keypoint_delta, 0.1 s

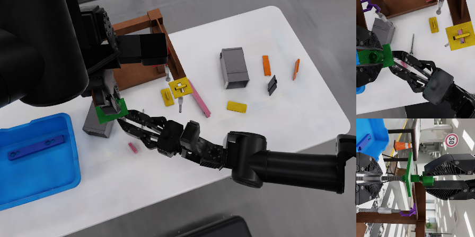R -140 616 229, -91 -1 41, 41 0 91, 13. L -143 515 230, 1 100 1, 11 1 -99, 22. Camera 817, 0 94 35, 100 0 0

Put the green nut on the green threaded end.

R500501500506501512495501488 L500500501496500520507500478
